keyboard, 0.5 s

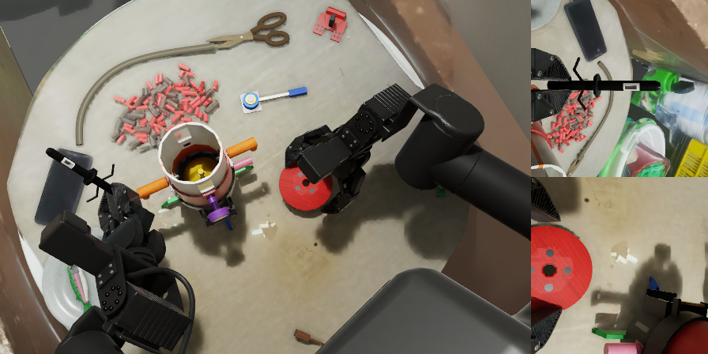R 68 982 200, -40 87 -29, -60 0 80, 95. L -219 802 151, -34 64 69, 72 -29 63, 12. Camera 1005, 0 98 22, 100 0 0

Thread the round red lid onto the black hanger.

R> a22 r54 s27 i2 e1 x41 L> d34 f9 s41 i5 e1 j9 x12
